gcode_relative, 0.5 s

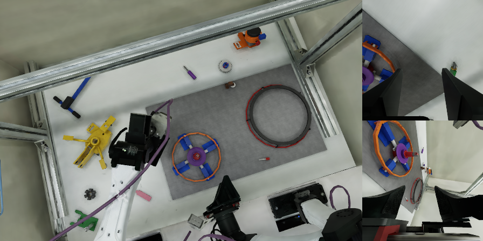R 146 -44 138, 95 8 -29, 29 -9 95, 86. L 320 164 122, 19 -16 -97, 69 72 1, 61. Camera 233 70 956, 18 -5 -98, -28 -96 0

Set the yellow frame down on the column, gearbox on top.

T1 G91 G1 X0.0 Y0.0 Z0.0 A0.0 B0.0 C0.0 S86.2
T2 G91 G1 X26.4 Y52.6 Z-8.4 A1.0 B0.7 C-1.7 S60.5
